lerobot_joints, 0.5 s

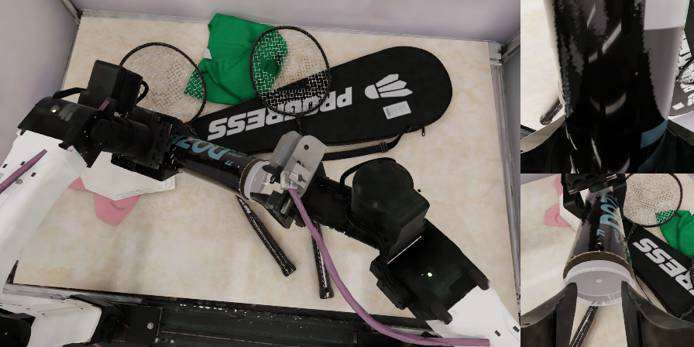R joints 42 74 63 -8 -25 -9, 265 14 288, 36 88 -30, 93 -38 -1, 41. L joints -11 93 79 -60 8 -88, 338 184 164, 24 -18 -95, 94 -21 27, 62. Camera 149 3 776, 25 3 -97, 10 -99 -1
{"right_j1.pos": 41.9, "right_j2.pos": 74.5, "right_j3.pos": 63.1, "right_j4.pos": -7.7, "right_j5.pos": -24.5, "right_j6.pos": -9.1, "right_grip.pos": 47, "left_j1.pos": -11.0, "left_j2.pos": 93.2, "left_j3.pos": 79.5, "left_j4.pos": -59.7, "left_j5.pos": 7.8, "left_j6.pos": -88.2, "left_grip.pos": 71}

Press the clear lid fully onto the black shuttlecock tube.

{"right_j1.pos": 41.6, "right_j2.pos": 73.9, "right_j3.pos": 61.1, "right_j4.pos": -6.1, "right_j5.pos": -24.6, "right_j6.pos": -9.5, "right_grip.pos": 60, "left_j1.pos": -11.4, "left_j2.pos": 93.1, "left_j3.pos": 79.2, "left_j4.pos": -59.5, "left_j5.pos": 7.2, "left_j6.pos": -88.8, "left_grip.pos": 23}
